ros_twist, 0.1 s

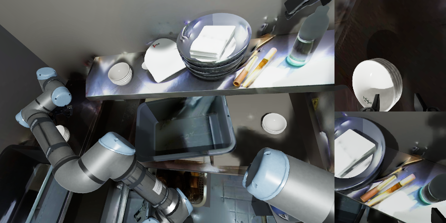R 389 -349 731, 50 5 -86, 6 -100 -3, 87. L 615 693 370, -17 47 -86, 29 -81 -50, 51. Camera 6 -3 1062, 54 12 -83, -19 -95 -26

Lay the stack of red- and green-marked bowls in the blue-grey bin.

right_twist: {linear: {x: 0.000, y: 0.000, z: 0.000}, angular: {x: 0.00, y: 0.00, z: 0.00}}
right_gripper: {position: 0.087}
left_twist: {linear: {x: -0.027, y: 0.000, z: -0.027}, angular: {x: 0.00, y: 0.00, z: 0.00}}
left_gripper: {position: 0.051}
